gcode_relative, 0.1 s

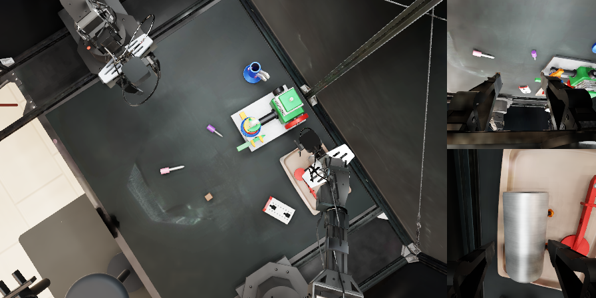R 341 -202 38, 16 3 -99, -98 -8 -17, 67. L 39 246 200, 10 -57 -81, 98 18 0, 52. Camera 92 -31 1059, 2 3 -100, 84 -55 0

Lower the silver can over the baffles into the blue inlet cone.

T1 G91 G1 X0.2 Y0.3 Z0.0 A0.0 B0.0 C0.0 S67.2
T2 G91 G1 X0.0 Y0.0 Z0.0 A0.0 B0.0 C0.0 S53.3
